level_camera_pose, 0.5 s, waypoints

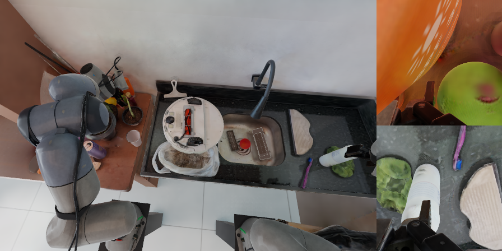R 653 662 178, 7 99 15, -90 0 43, 75. L -418 943 645, 17 97 15, 47 6 -88, 82. Camera 949, 0 90 44, 100 0 0
R663665294507599515410500543075 L396736411517597515547506412082

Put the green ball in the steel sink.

R663665295507599515409500543075 L393736411505599516546512412082
